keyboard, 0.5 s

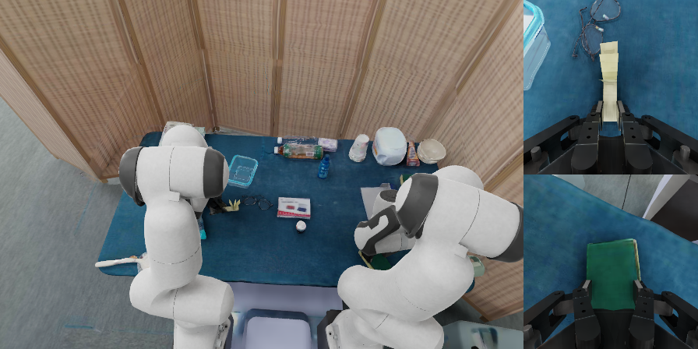R 421 1132 418, 9 97 -23, -93 0 -38, 47. L -163 1134 629, 44 90 5, 10 0 -99, 17. Camera 1156, 0 82 57, 100 0 0

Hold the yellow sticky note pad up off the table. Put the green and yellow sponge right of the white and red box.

R> r48 L> d1 r48 s1 k1 x17
